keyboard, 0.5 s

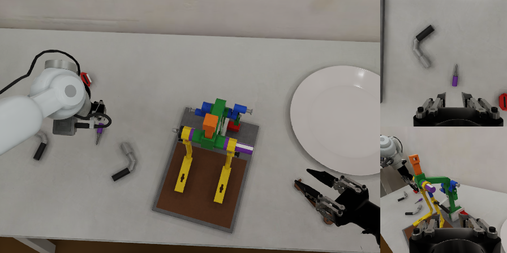R 231 872 287, -67 37 64, 73 16 67, 39. L -232 1004 485, 5 97 25, -100 4 5, 33. Camera 1092, 0 91 42, 100 0 0

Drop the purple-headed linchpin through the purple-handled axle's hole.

L> a3 f1 w3 i1 e3 j2 x1
